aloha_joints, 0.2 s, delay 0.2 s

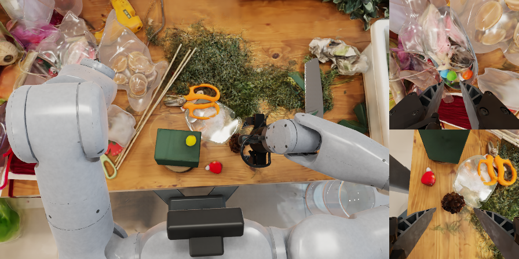R joints -14 -12 -17 -133 26 40 31, 261 -140 67, 14 34 -93, 99 -2 14, 75. L joints 134 93 -83 -111 -152 17 10, 406 326 128, 23 41 -89, -33 -82 -46, 31. Camera 100 14 1074, 20 -1 -98, -5 -100 0
[2.334, 1.616, -1.447, -1.945, -2.655, 0.289, 0.171, 0.38, -0.242, -0.214, -0.298, -2.324, 0.462, 0.690, 0.542, 0.91]

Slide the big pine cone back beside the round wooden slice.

[2.334, 1.616, -1.447, -1.945, -2.655, 0.289, 0.171, 0.37, -0.317, -0.322, -0.326, -2.246, 0.478, 0.675, 0.440, 0.87]
